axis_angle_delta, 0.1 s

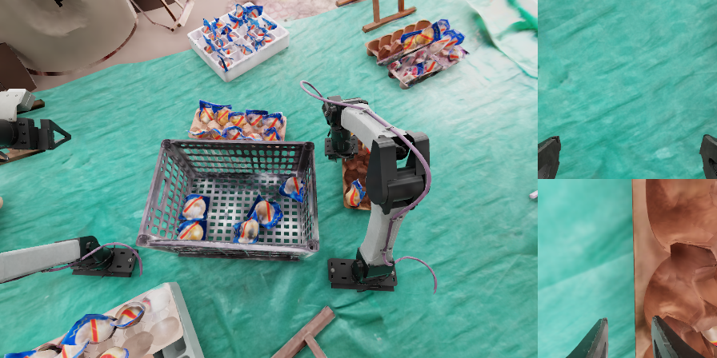R 367 -357 59, -7 -25 -97, -4 -97 25, 28. L 272 443 310, 48 0 -88, 1 -100 1, 90. Camera -21 -138 788, 38 4 -92, 5 -100 -2

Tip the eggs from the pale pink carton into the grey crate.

right position: 0.8 -0.6 -1.4; rotation: 0.26 -0.97 0.00 2.1; gripper: 2.7
left position: 0.0 0.0 0.0
